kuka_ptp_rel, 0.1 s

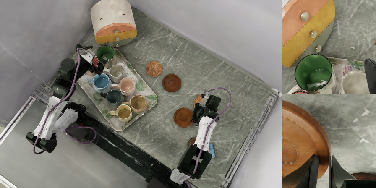R joints 8 105 74 -47 -12 -8, 336 -231 70, 19 23 -95, 30 -94 -17, 11. L joints 9 41 52 -21 13 11, 282 316 331, 98 -8 -16, -10 -99 -13, 92. Camera -21 -125 1439, 22 15 -96, 56 -83 0

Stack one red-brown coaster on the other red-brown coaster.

R: PTP_REL {A1 0.07, A2 0.10, A3 0.11, A4 -0.13, A5 0.09, A6 -0.04}
R: GRIP(0.0)
